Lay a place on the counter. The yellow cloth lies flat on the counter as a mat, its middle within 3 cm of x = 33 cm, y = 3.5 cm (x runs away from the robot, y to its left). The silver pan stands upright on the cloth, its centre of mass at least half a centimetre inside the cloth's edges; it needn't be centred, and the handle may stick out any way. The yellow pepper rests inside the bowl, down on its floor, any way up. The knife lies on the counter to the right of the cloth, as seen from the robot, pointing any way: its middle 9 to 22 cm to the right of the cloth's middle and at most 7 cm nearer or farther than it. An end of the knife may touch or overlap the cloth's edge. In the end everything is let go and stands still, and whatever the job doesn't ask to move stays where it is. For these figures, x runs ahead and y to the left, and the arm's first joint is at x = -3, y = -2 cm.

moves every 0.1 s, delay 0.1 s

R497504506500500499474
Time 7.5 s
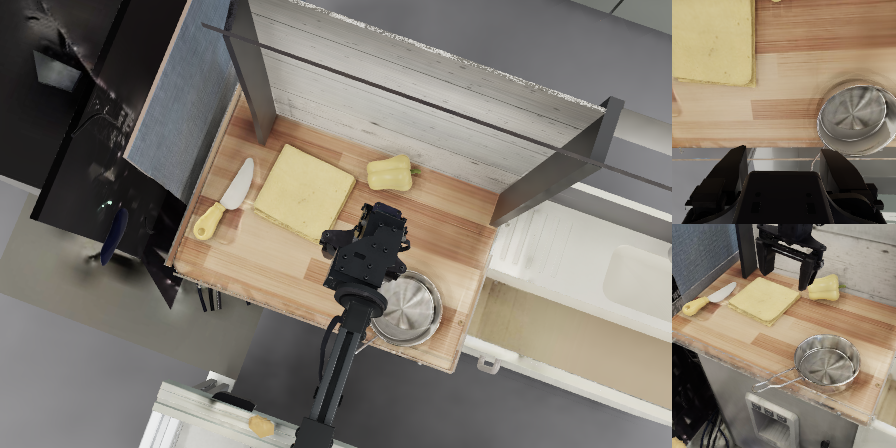C583 R506715268486599491409491541056

R494508511502499498474
R487517521503498497484
R480526529504498496500
R474533536504497494500
R472537538504496492500
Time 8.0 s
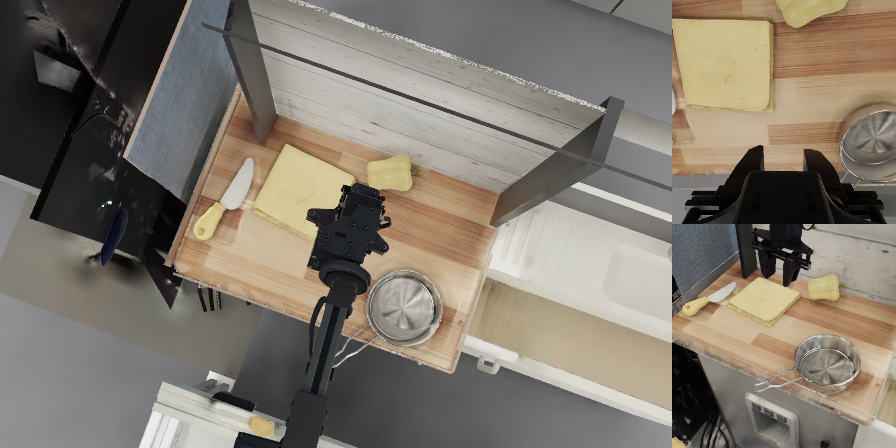C583 R501722277490599495410493544031

R472535535503495493500
R473533532503496494500
R482524523502497496500
R488516515501496498500
R496507508501498498500
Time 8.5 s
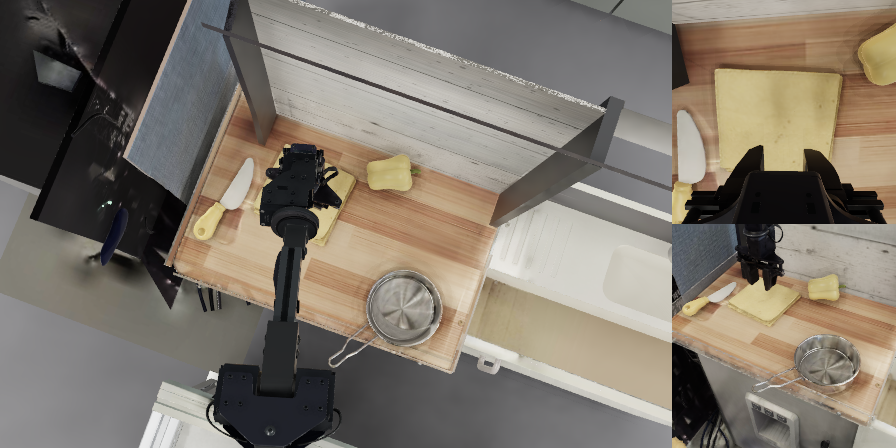C583 R490736292498600499409499542031

R500502503
hold
R501498503502498499500
R501498503502498499500
R501499502502498499500
R501499502
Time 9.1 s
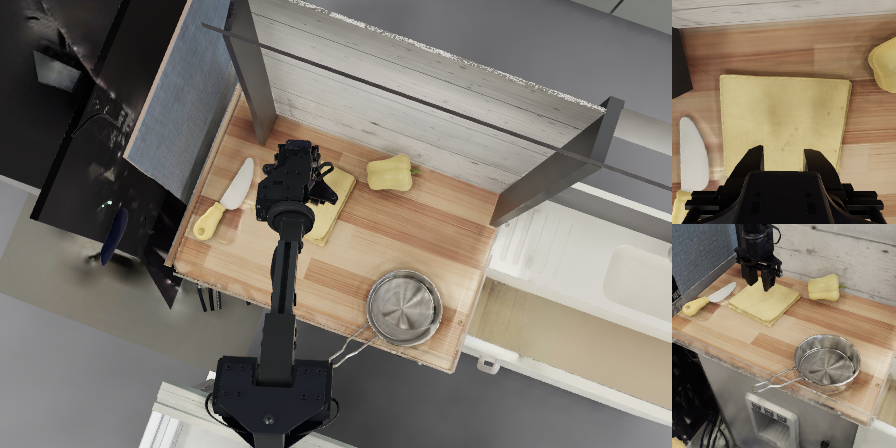C583 R490738293499600499409500542031

hold
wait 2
R500503498
R500506497499500500500
R499507498
R500506498
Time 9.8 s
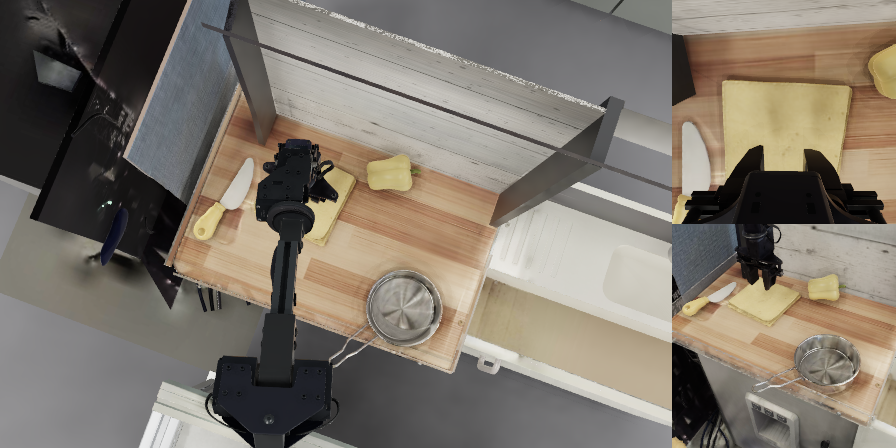C583 R490738294500600502409499542031

R500508497
R500509499
R500509499
R500509498
R500510498
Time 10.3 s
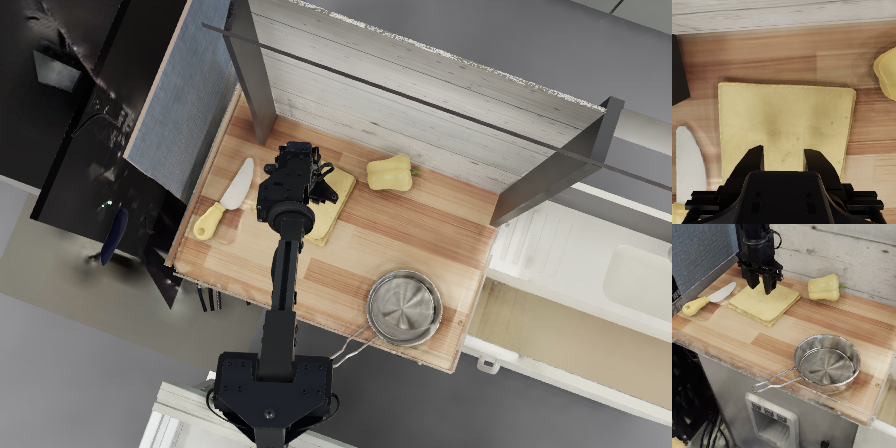C583 R490741294500600502409499542031

R500509498
R500509498
R499509498
R499509498
R500509498
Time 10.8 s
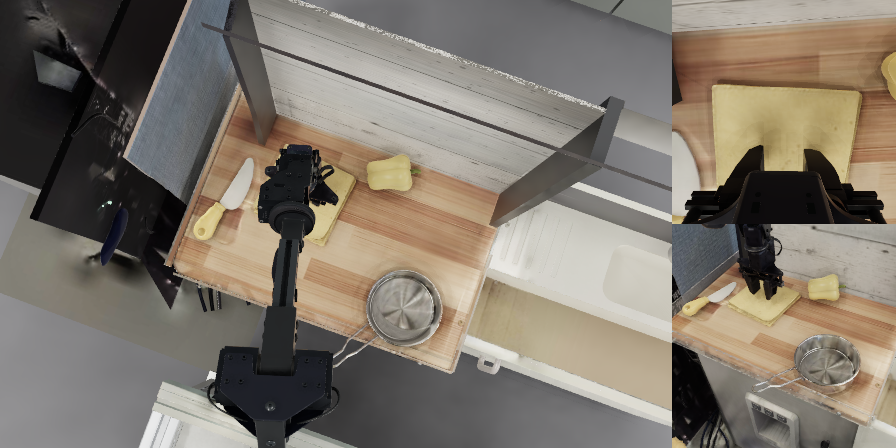C583 R490744294500600502409499542031

R499510499
R499509499
R500509498
R500510498
R500509499
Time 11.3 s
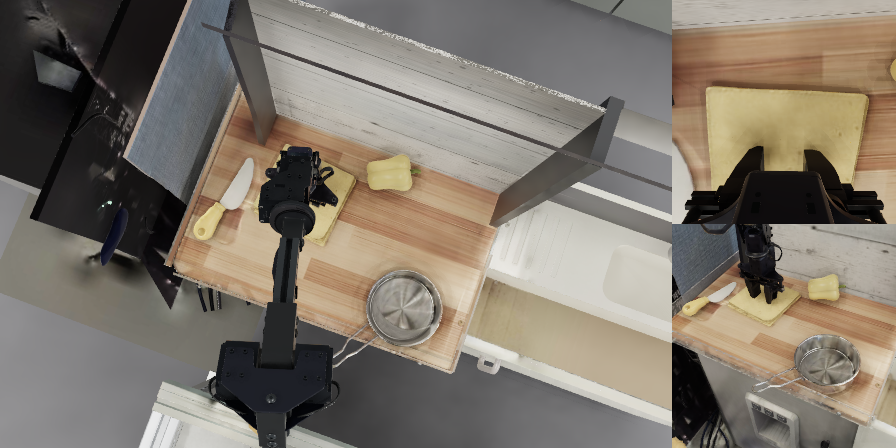C583 R490746294500600502409499542031

R499512498
R500500500500500500500
R500500500
R500504499
R500504498
R500508498
R499513497
R503508491
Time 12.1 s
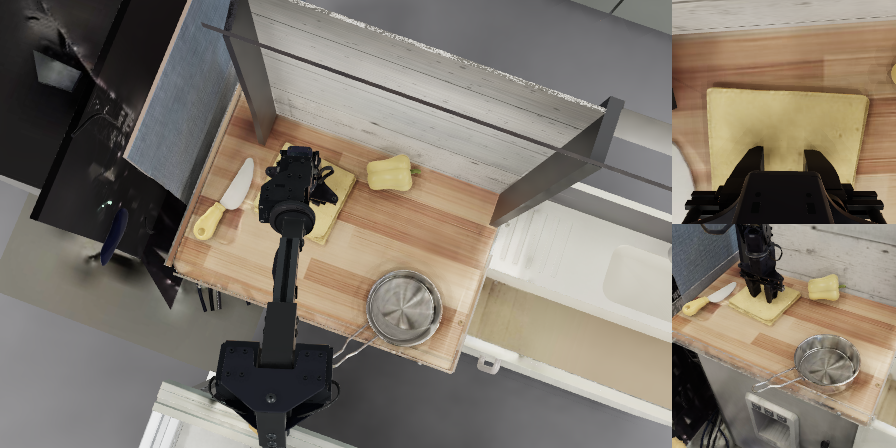C583 R490746295500600504409498542031

R506504485500500500500
R511504475
R514505465497501501500
R524505471496502501500
R534505479496503501500
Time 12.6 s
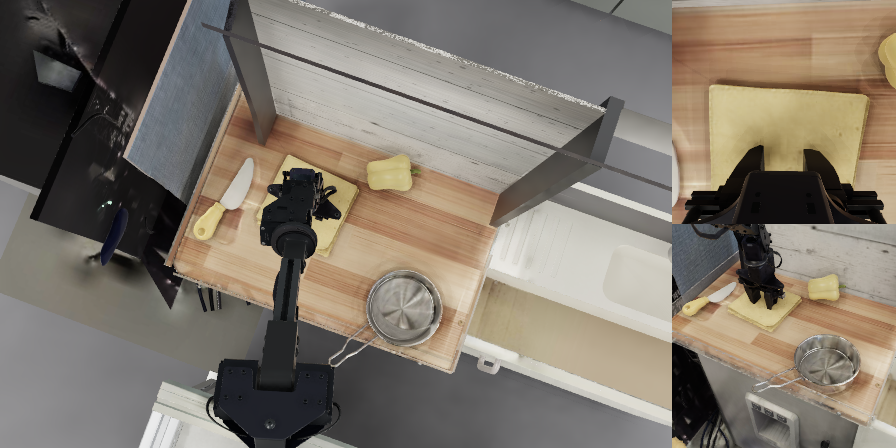C583 R491746289501600509408497538031

R534507487496504501500
R531507490496505501500
R520507492496504502500
R510507493496503502500
R505507494497503502500
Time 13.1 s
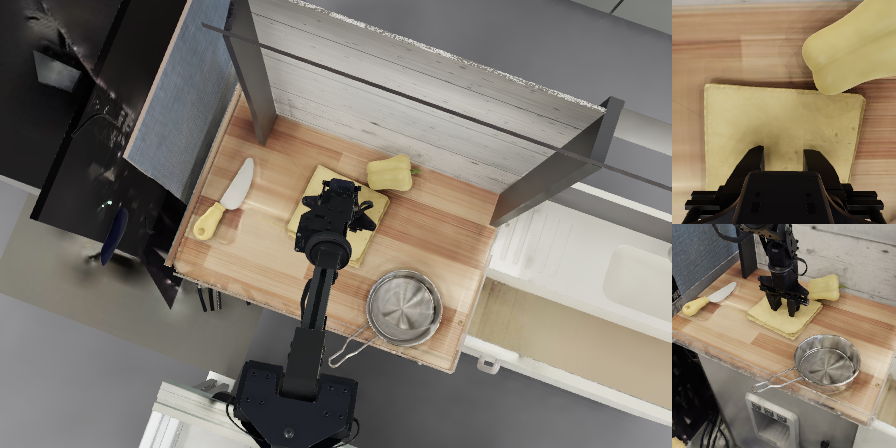C583 R502746286502600507408499538031

R504507494497503502500
R504507494497503502500
R504506494497503502500
R503506495498502501500
R503506494497502501500
R503506494497503501500
R503504495498502501500
R503504496
R502498496
R502490497499502501500
R504482488499501500500
R505474482498499498500
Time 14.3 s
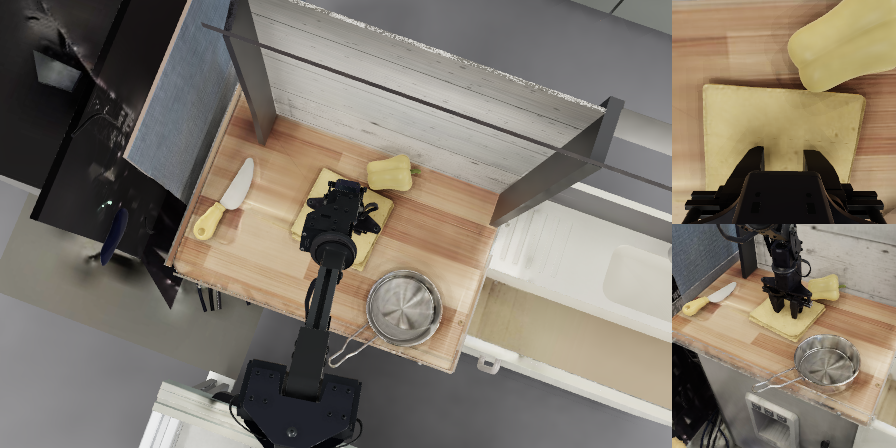C583 R504746283501600502409500540031

R509470470499495495500
R513469463500491491500
R515473459500491490500
R515478461500492491500
R511483471501494494500
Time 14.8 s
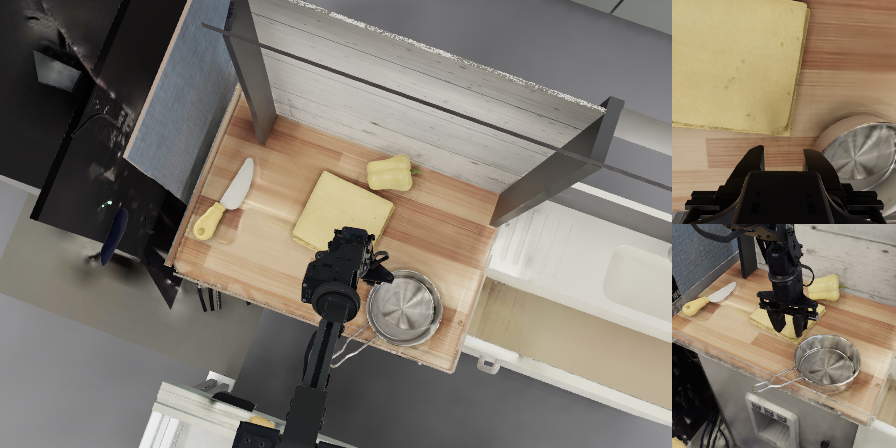C583 R508738264509599493406511531031

R508486484503497496500
R504490496503498497500
R502493501503499498500
R502494504503499498500
R502494504503498498500
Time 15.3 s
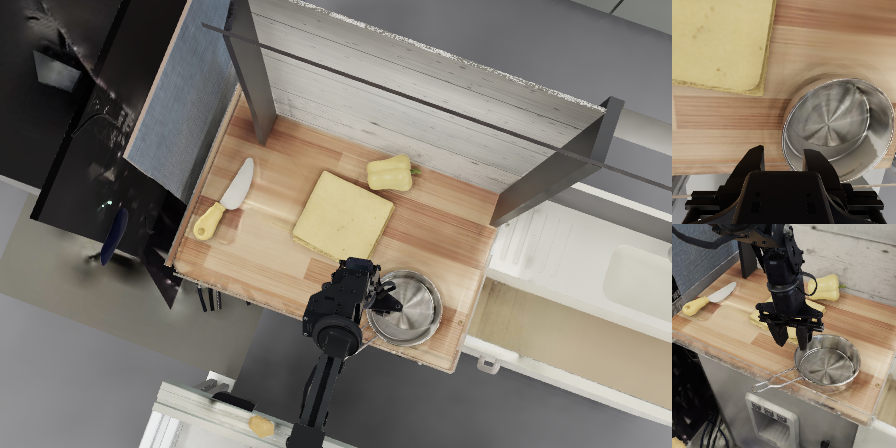C583 R510736256512599492405514528031

R501494504503498498500
R502494504503499498500
R501496503502499499500
R500497502
hold
hold
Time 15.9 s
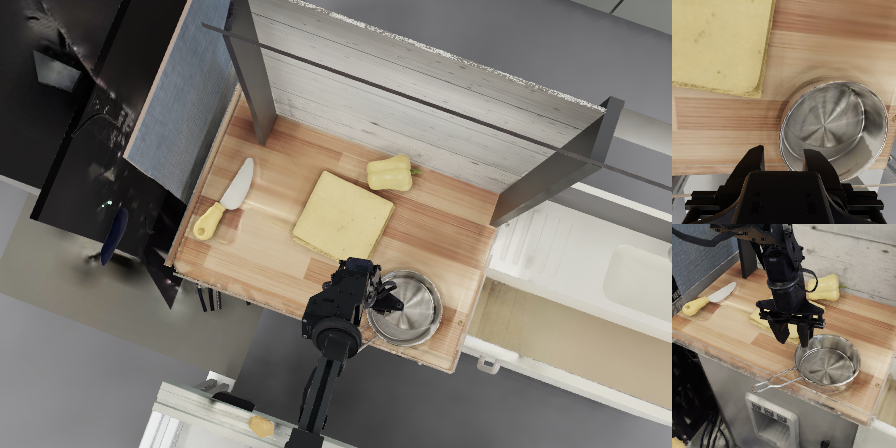C583 R510735257514599494405515528031

hold
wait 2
R500510501
R501518501
R501523498
R501524496497501501500
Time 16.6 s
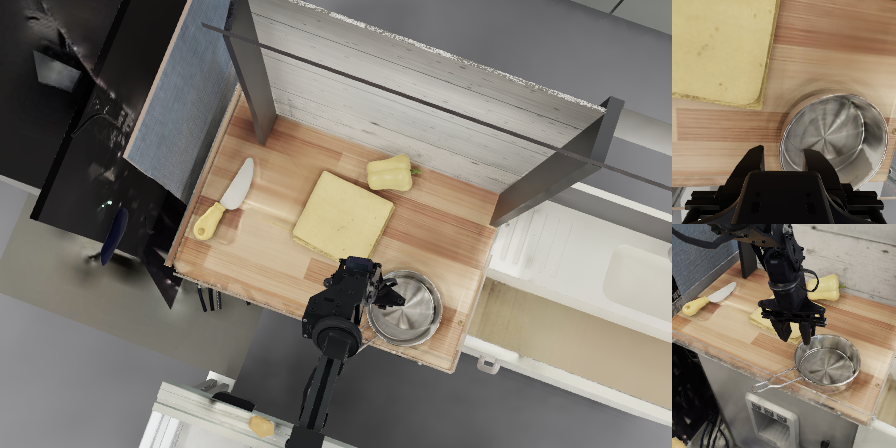C583 R511738259515599498405515526031

R502519496497502501500
R502515496
R501508497
R501505496
R501503497
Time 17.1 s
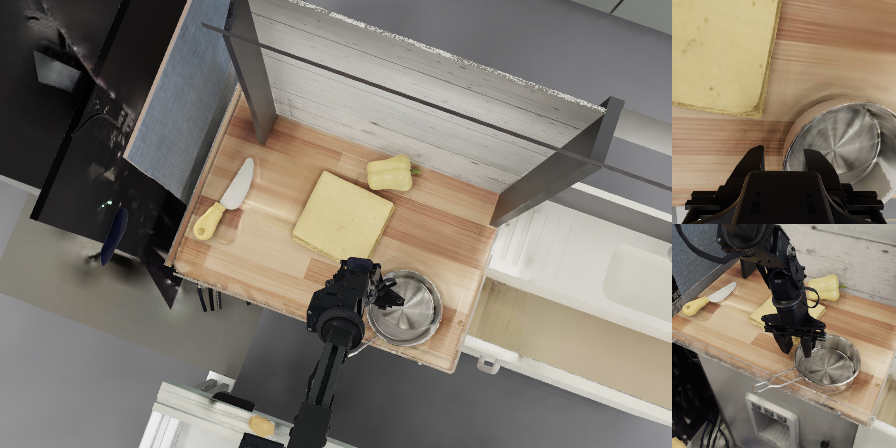C583 R511743258515599496405515526031

R501502498
R501503497
R501503497
R501502498
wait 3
R500500499500500500470
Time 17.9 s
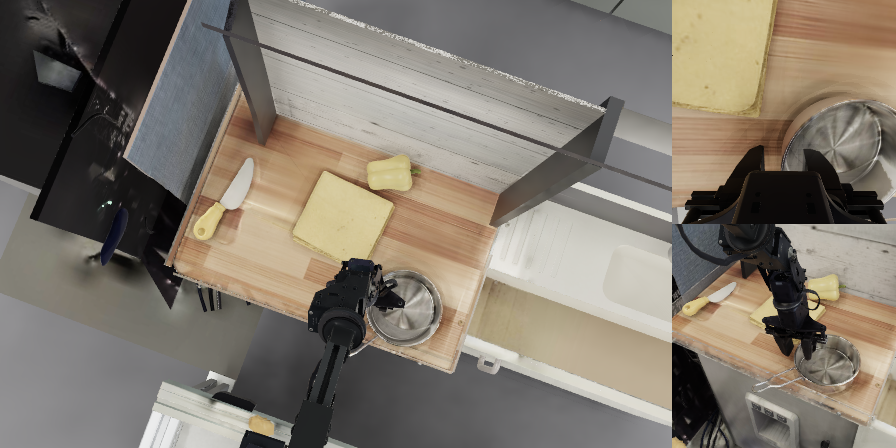C583 R512743258514599495405515527031

R500500499500500500470
R500500500500500500482
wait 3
R497491503
R495483504501499500497
R491478509501487501497
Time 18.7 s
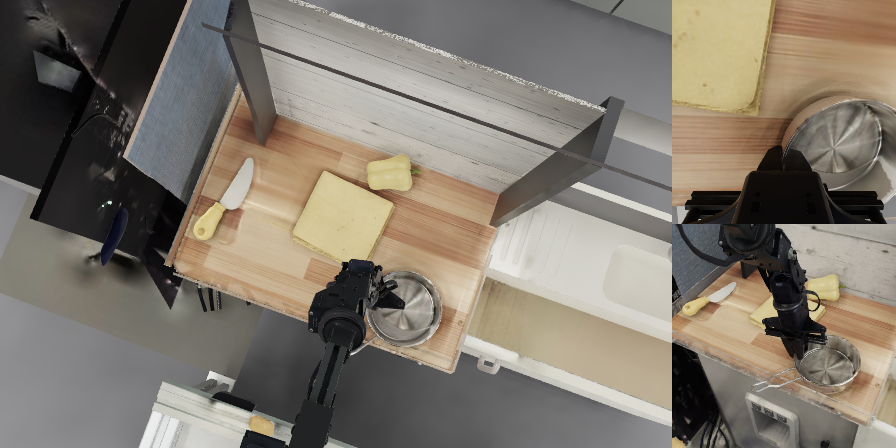C583 R512743257514599493405516527004

R488475514501477503497
R486481517502466504497
R485489517502460505497
R484495516501458505497
R485498515501458504497
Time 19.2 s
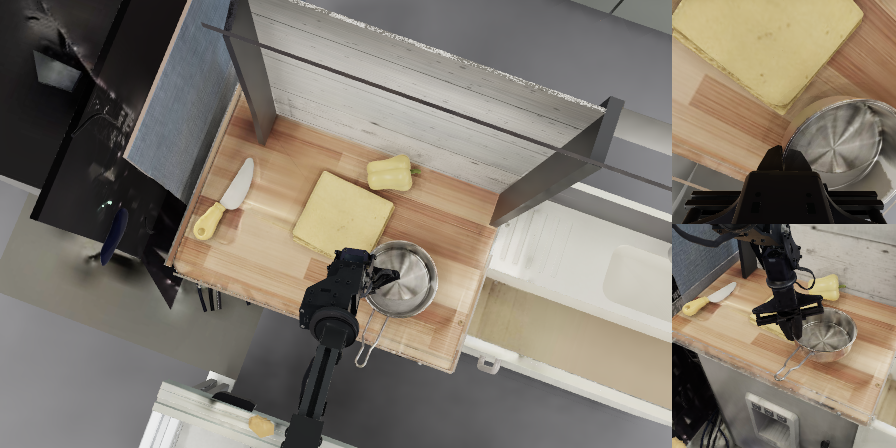C583 R509736262514599499405513470004

R485499514501458504497
R485499515502458503497
R485500516504459502497
R484501516504457502497
R484506517503464501497
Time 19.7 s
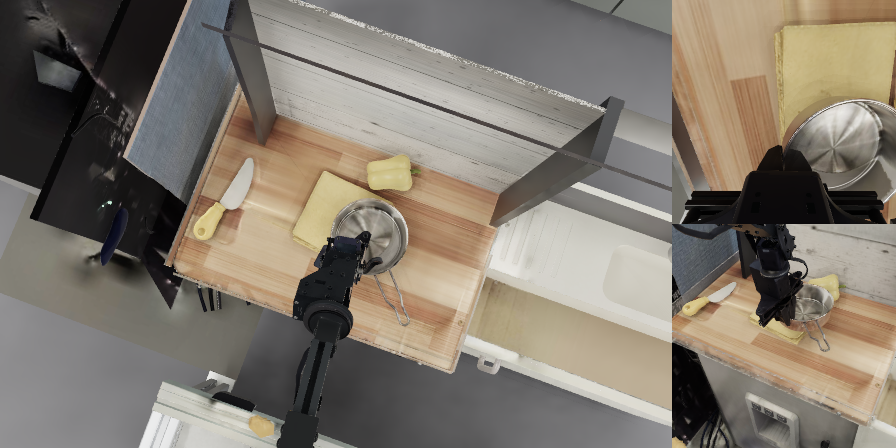C583 R505736269508599510466512407004

R483509519504470501497
R485514512502484503497
R488517505500497503497
R492514501500501503497
R493510501
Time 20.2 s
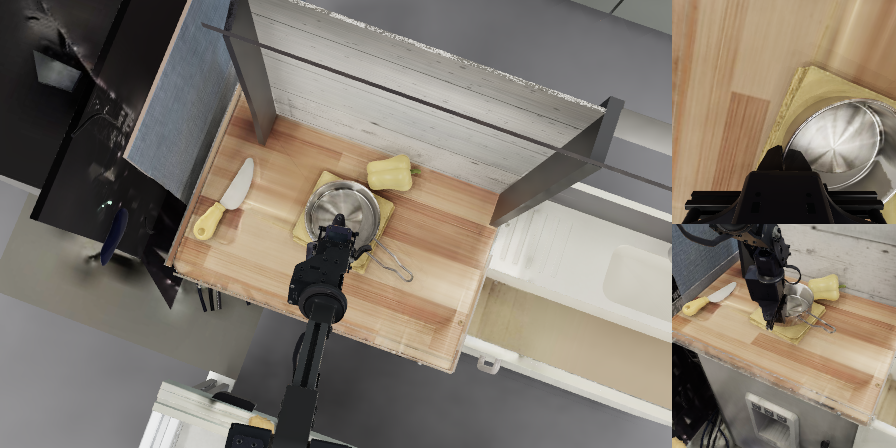C583 R502742274505599514492514401004

R494504502
R493501502
R493501501
R493501501
R493501501
R493501501
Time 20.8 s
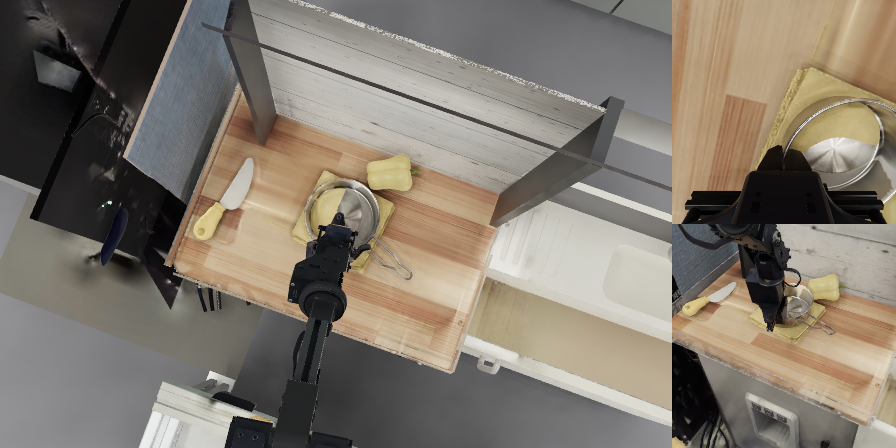C583 R502742274505599515491515402004

R496500501
R497501500
R497501501
hold
hold
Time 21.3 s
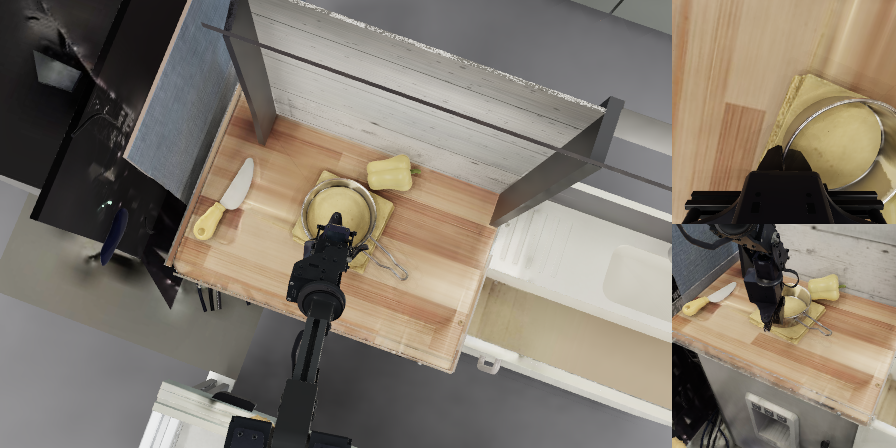C583 R501742274503599515490516402004

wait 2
R500499500500500500540
R500498499499500500540
R501497499499500500540
R501496500500501500524
R502491498500501499511
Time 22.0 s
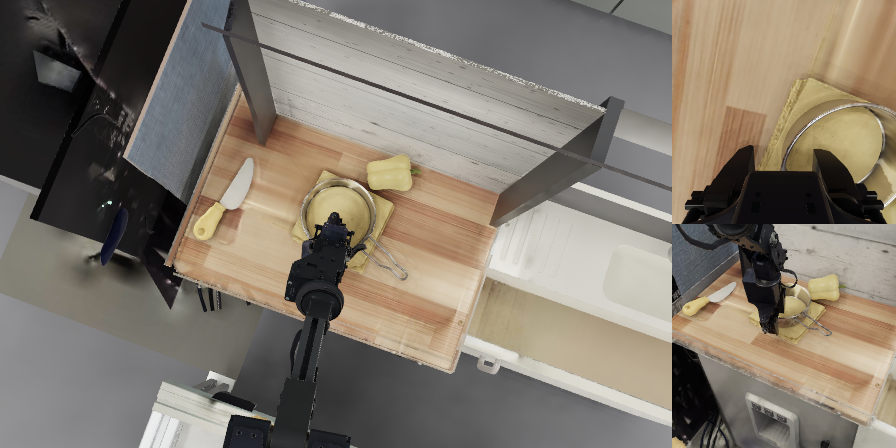C583 R500743274503599515491515402049

R504485497
R504476500502511499500
R504470504504522499500
R505473507507533500500
R507480509508539499500
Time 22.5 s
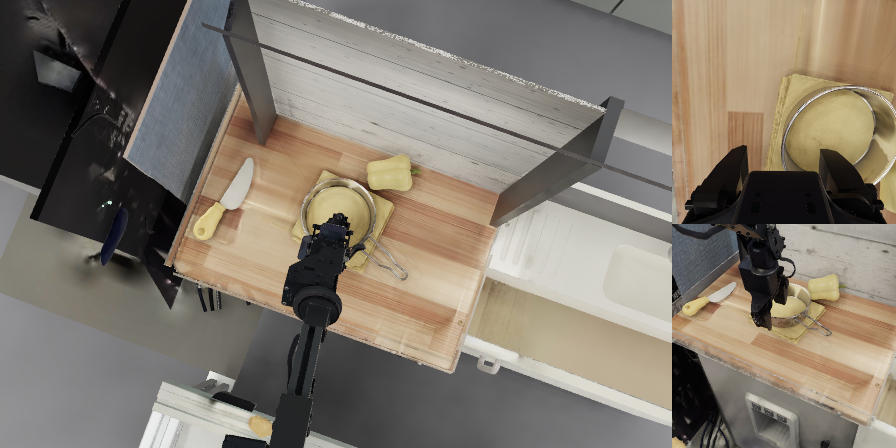C583 R499736274503599515465515408055

R509487509508541499500
R509492509508540500500
R509494510509541501500
R509494511510540501500
R509495511511540502500
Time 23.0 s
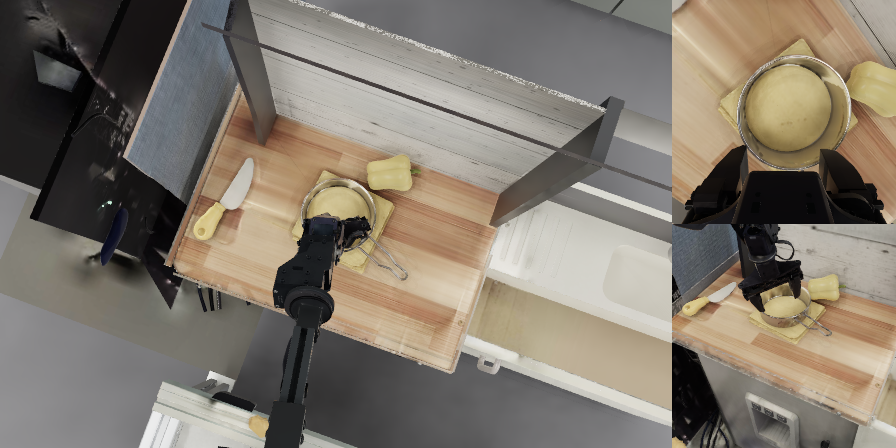C583 R501733278513597521408520466055

R508495511512539502500
R508496510513539503500
R508497510514539504500
R509497510514538504500
R509498511515539505500
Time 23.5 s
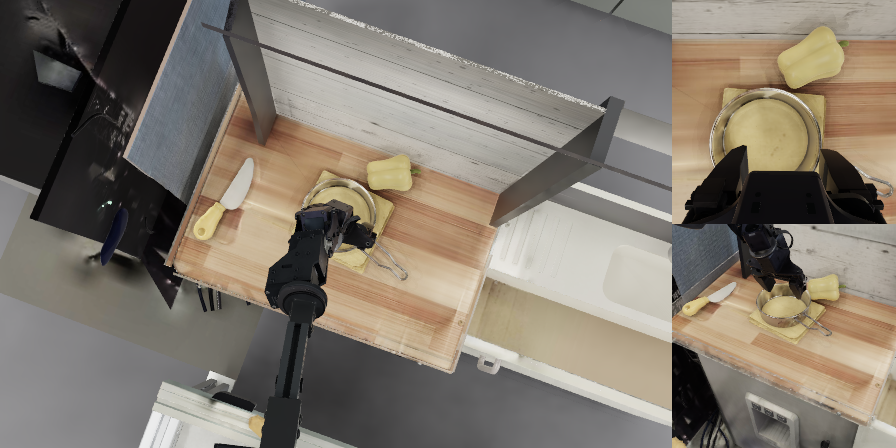C583 R504731283523593528412508547055

R508498512516537506500
R509498513516536506500
R509498513515532505500
R509499514514528504500
R507499509508514501500
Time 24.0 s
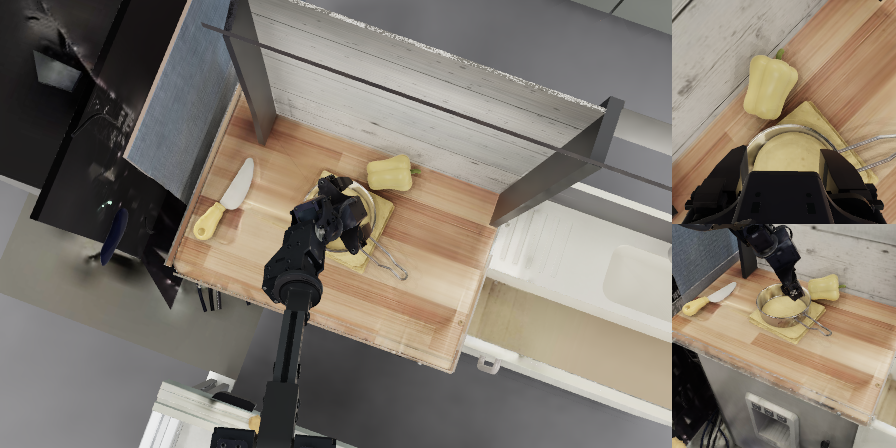C583 R507732288532588534465478591055

R505497504503501498500
R504496502501498497500
R505496502501498497500
R505495502501498497500
R505496502501499497500
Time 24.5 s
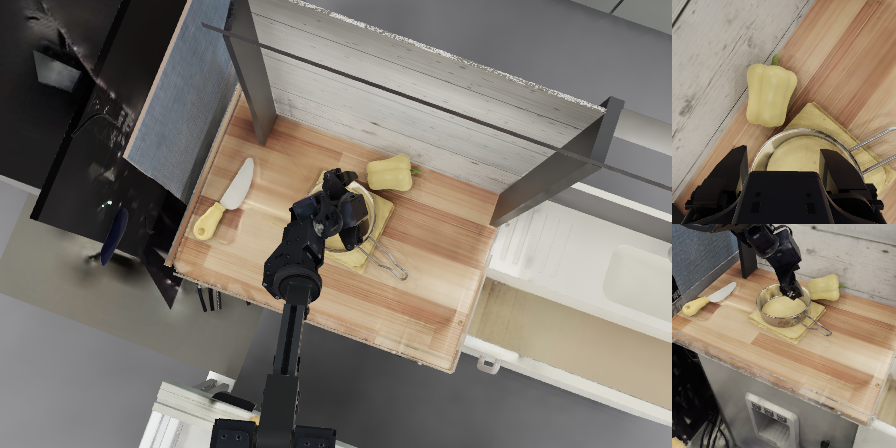C583 R507732290534587535473473592055

R503497501
R502498501
R502498500
R501498500
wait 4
R507499504
R513498510499501500500
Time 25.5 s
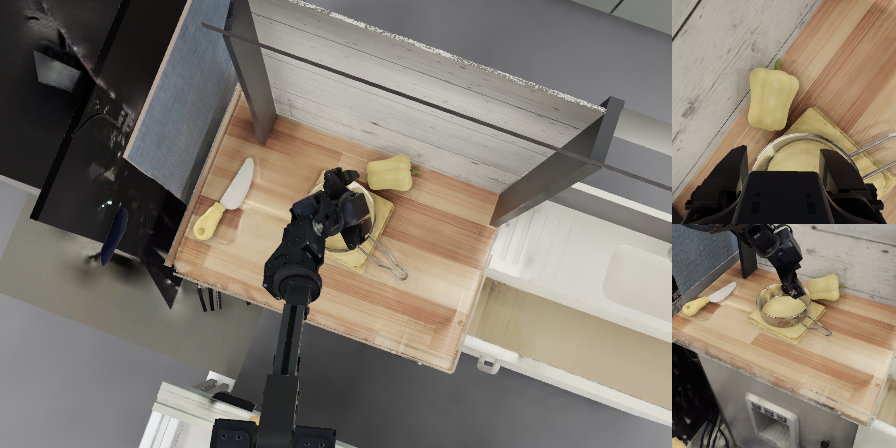C583 R508731291535586537471473592055

R515504513
R515514512499503502500
R515527511498504503500
R516534511499504503500
R513531507499503502500
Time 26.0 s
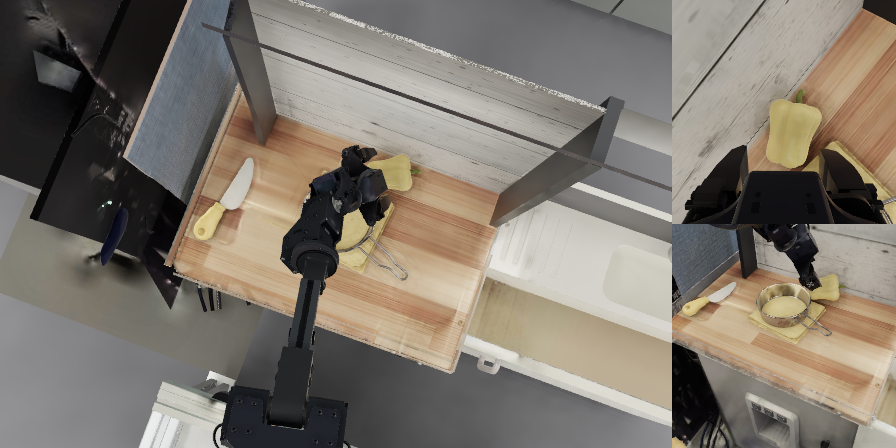C583 R514735298537585537469473591055

R510525504499503502500
R506515504
R505511502
R503507500
R502505499
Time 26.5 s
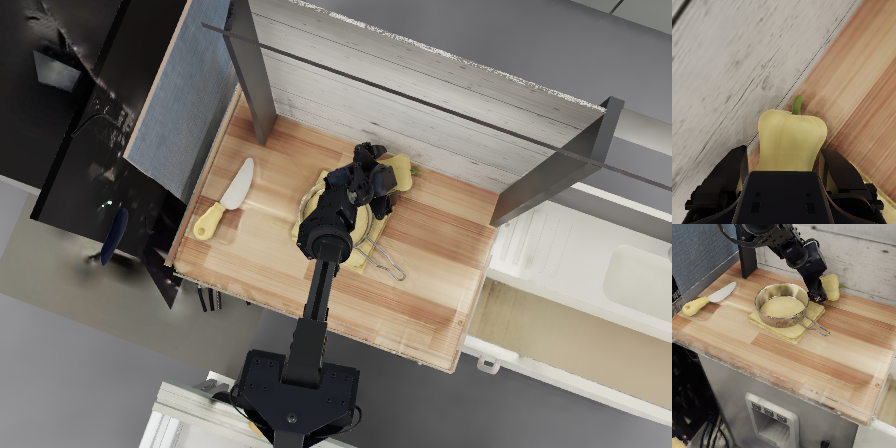C583 R517743300535586536472473592055

R502502500
R501502500
R501502499
R502502499
R501503499
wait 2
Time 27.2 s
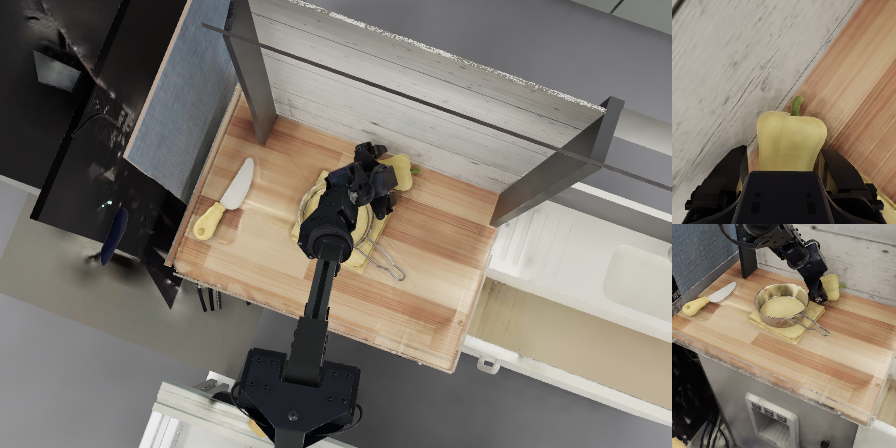C583 R518743301535586536472473592055

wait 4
R501500500499500500460
R501500500499500500460
R499499501501500500460
R499499501501500500460
R499499502500499500460
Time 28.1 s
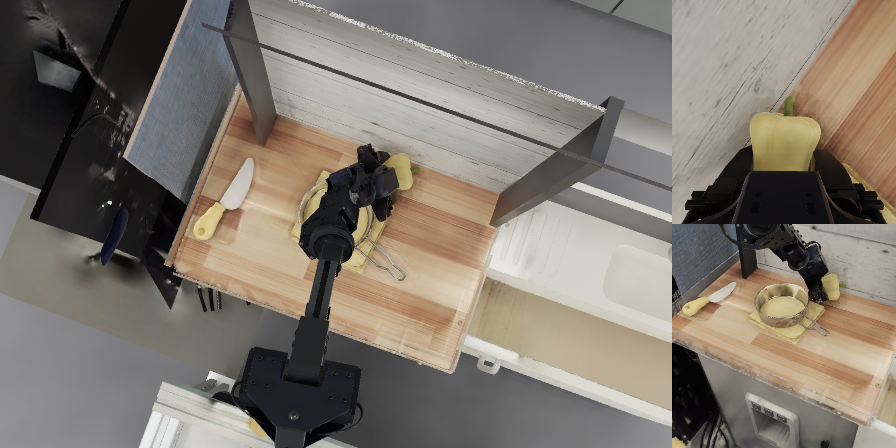C583 R518744300536587535473474593043

R499499501500499500460
R495494497
R491489494499499500490
R486476489499497500490
R483465484499495500490
R475461484501491502490
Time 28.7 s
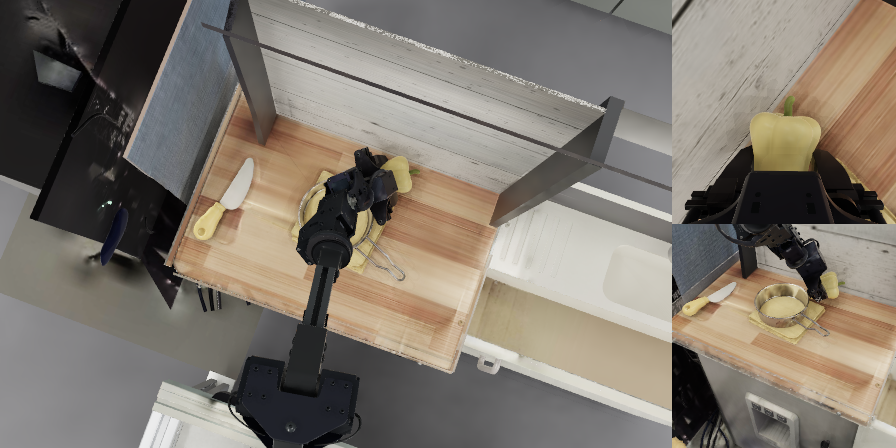C583 R517740298536586536468475592042

R470464482502488503490
R466479480502488502490
R464490479502489502490
R469498482501491501490
R477498486500494500490
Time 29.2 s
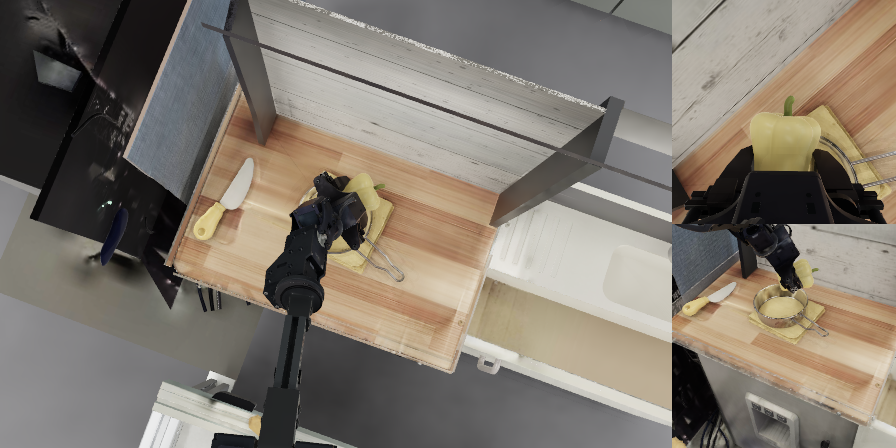C583 R504730289527587542452474584042

R487497493500497500490
R494497497
R497497499
R497497499
R497497499
R498497498
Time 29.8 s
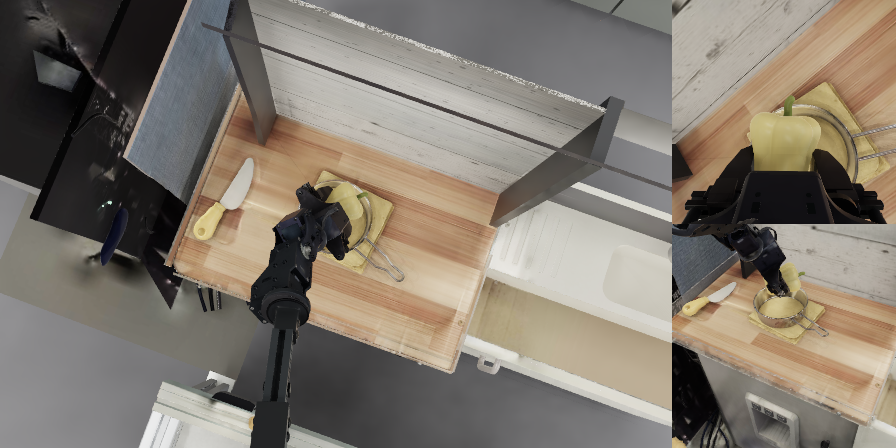C583 R500730286525587543450474582042

R498498499
hold
hold
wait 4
R500508498
R499517497
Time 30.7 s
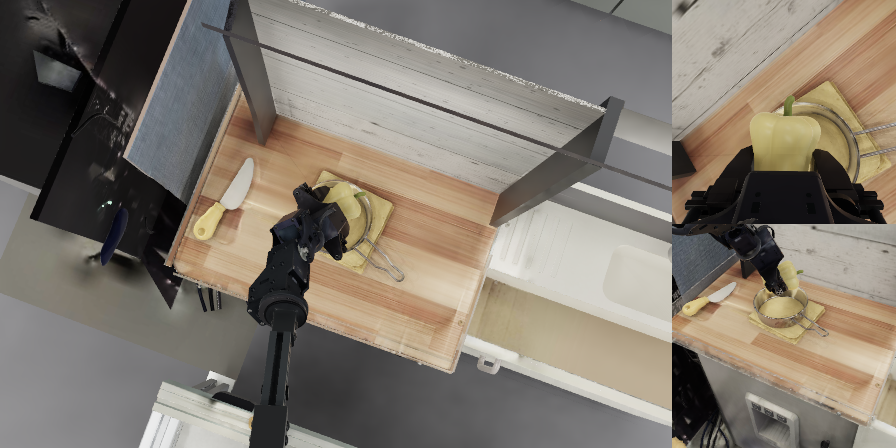C583 R499730286525586544449473582042

R498525496498499500490
R497529497
R498528497
R498522498
R499516498
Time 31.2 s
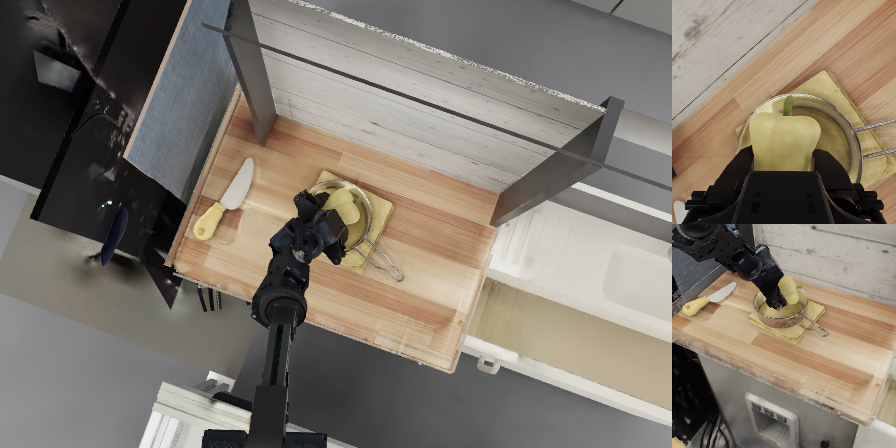C583 R499738286526586544449473582042

R499512498
R499508498
R499506498
R499504499
R499504499
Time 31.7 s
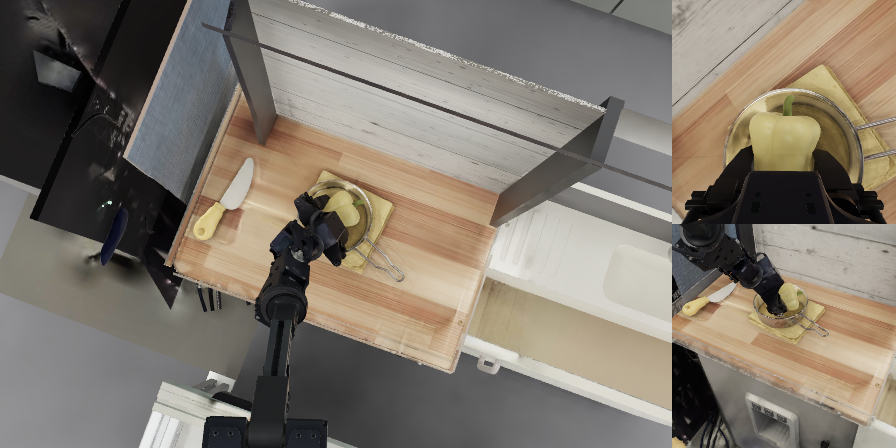C583 R499741286526586544449473582042

R499503499
R499503499
R500502500
hold
hold
hold
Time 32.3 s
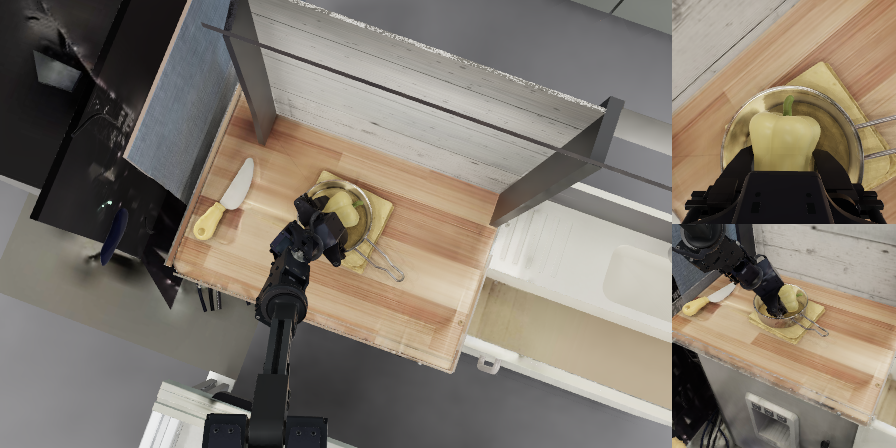C583 R499742285526586544449474582042

hold
R500499500500500500514
R500498500501501501508
R500498500501501501506
R501497500
R499492496
R497486494
